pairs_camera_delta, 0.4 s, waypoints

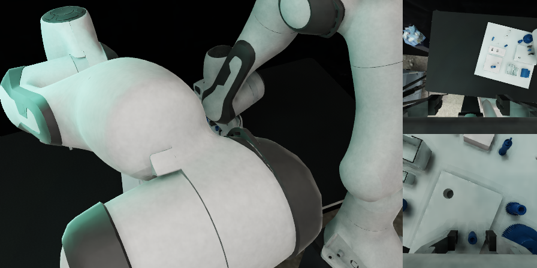R 49 -21 1304, 0 69 72, -57 -59 57, 41. L -221 5 869, -2 69 73, 89 -32 33, 78. Camera 961, 0 -69 -72

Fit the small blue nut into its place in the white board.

R: position x=+0 y=-1 z=+1 rotation rx=+0.1 ry=+0.0 rz=+0.0 grip=-41
